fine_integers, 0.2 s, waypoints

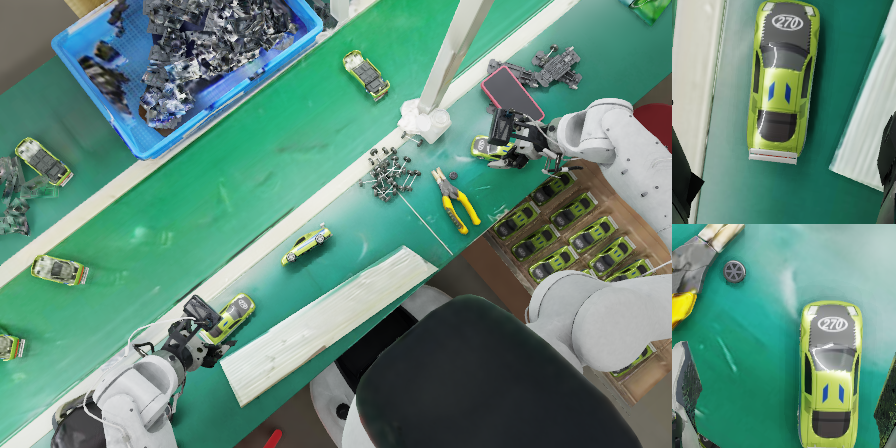R 281 -479 133, 49 33 -81, 58 -81 2, 91. L 367 245 134, 13 -54 -84, -98 -20 -2, 92. Camera 244 13 1168, 12 -10 -99, -64 -77 0
28139,-47938,13322,-26980,-8746,-8821,9063,36724,24491,13364,20978,-17229,6461,9154

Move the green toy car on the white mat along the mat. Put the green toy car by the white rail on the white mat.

27272,-51156,12865,-27171,-9430,-7573,8974,37095,23916,12687,20089,-18461,5507,8992
